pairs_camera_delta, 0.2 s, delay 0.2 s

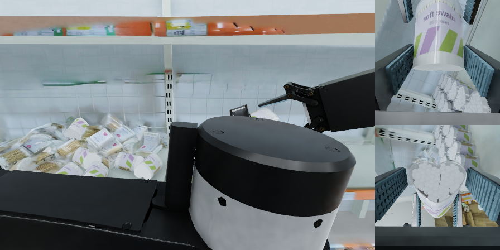R 194 -12 431, -72 20 66, 36 92 12, 70. L 145 10 418, 34 -24 91, 36 93 11, 58. Base. Camera 318, 0 -95 -30

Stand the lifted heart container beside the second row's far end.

R: position x=-5 y=+4 z=+5 rotation rx=-0.4 ry=+0.3 rz=+0.0 grip=-3 | L: position x=+0 y=+0 z=+0 rotation rx=+0.0 ry=-0.1 rz=+0.0 grip=-5 | base forward=+0 left=+0 turn_left=+0.1
